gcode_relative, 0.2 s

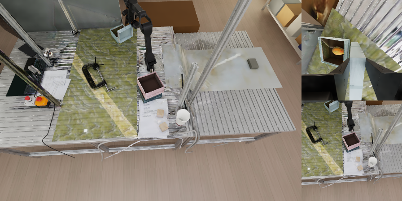R 177 -346 202, 16 -25 -95, -63 72 -29, 26. Camera 2 865 1084, 0 -45 -89, -100 0 0

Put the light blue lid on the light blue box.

G91 G1 X0.2 Y2.0 Z8.9 A-2.8 B-1.9 C-0.1 S19.4
